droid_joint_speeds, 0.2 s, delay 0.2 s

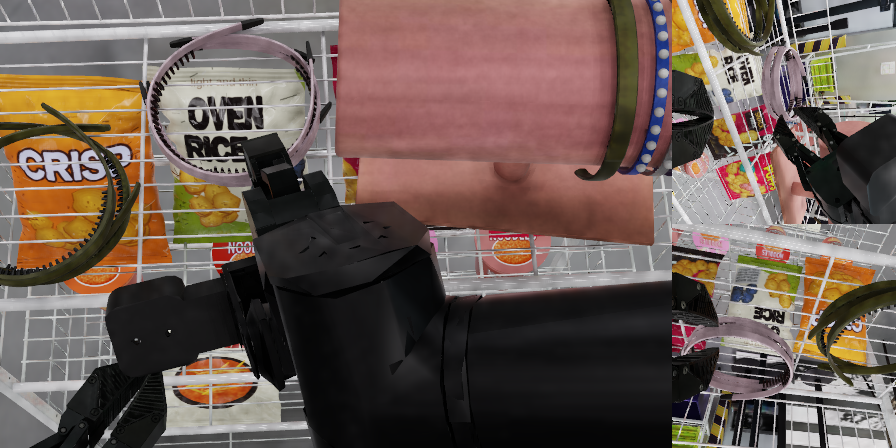R joints -74 -9 111 -88 -32 58 -8, 559 71 53, 68 22 -70, 68 18 71, 21. L joints -8 61 -68 -105 43 -19 22, 411 151 37, 82 -46 -34, -49 -87 0, 0. Camera 230 19 772, 37 -1 -93, -2 -100 0

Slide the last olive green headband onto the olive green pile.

[0.31, -0.64, -0.48, -0.77, -0.12, 0.09, -0.37, 0.73, 0.00, 0.00, 0.00, 0.00, 0.00, 0.00, 0.00, 1.00]
